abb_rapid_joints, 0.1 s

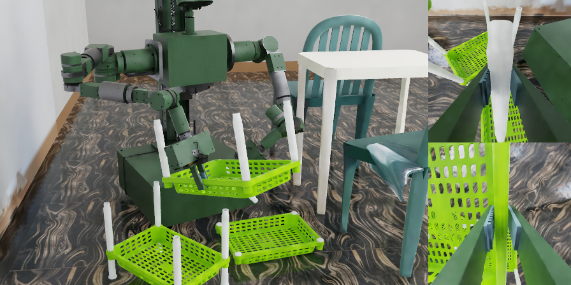R joints -1 60 0 -69 83 65 21, 677 -284 471, 37 19 -91, 34 -94 -5, 17. L joints -120 -91 139 -91 -61 81 52, 417 -39 346, -24 -70 -67, -94 33 -1, 22. Camera 1907 -905 1111, -83 44 -34, 47 88 0
T_ROB_R: MoveAbsJ [-1.3,59.8,-0.3,-69.3,83.3,64.8,21.0], vmax, fine, tool0;
T_ROB_R: g_MoveTo 17.1;
T_ROB_L: MoveAbsJ [-120.0,-90.7,138.6,-90.8,-61.3,80.6,52.1], vmax, fine, tool0;
T_ROB_L: g_MoveTo 21.7;

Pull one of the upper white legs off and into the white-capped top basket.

T_ROB_R: MoveAbsJ [-1.4,59.4,0.0,-69.0,83.9,64.7,19.7], vmax, fine, tool0;
T_ROB_R: g_MoveTo 0.0;
T_ROB_L: MoveAbsJ [-115.4,-90.1,142.2,-87.1,-49.1,80.3,49.3], vmax, fine, tool0;
T_ROB_L: g_MoveTo 0.1;
